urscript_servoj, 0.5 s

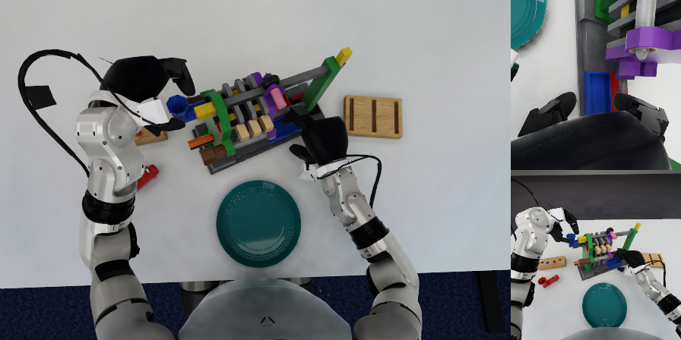R joints -17 -31 34 4 -33 12 -14, 359 -71 53, 34 54 -77, 78 29 55, 47, tips -14 53 126, -16 109 124, -48 41 56. L joints -45 33 -9 -4 35 31 -56, 359 119 213, -4 -46 -89, 95 -30 11, 40, tips 10 52 125, 11 101 132, 47 35 55. Camera 155 15 692, 20 -1 -98, -3 -100 1
servoj([-0.2982, -0.5429, 0.6017, 0.0726, -0.5813, 0.2155, -0.2463]) # right
rq_move(128) # right
set_thumb([-0.014, 0.053, 0.126]) # right
set_index([-0.016, 0.109, 0.124]) # right
set_middle([-0.048, 0.041, 0.056]) # right
servoj([-0.7795, 0.5801, -0.1623, -0.0723, 0.6177, 0.5391, -0.9771]) # left
rq_move(146) # left
set_thumb([0.010, 0.052, 0.125]) # left
set_index([0.011, 0.101, 0.132]) # left
set_middle([0.047, 0.035, 0.055]) # left

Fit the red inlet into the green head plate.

rq_move(118) # right
servoj([-0.7766, 0.5859, -0.1537, -0.0703, 0.6219, 0.5445, -0.9818]) # left
rq_move(122) # left
set_thumb([0.011, 0.051, 0.125]) # left
set_index([0.012, 0.102, 0.132]) # left
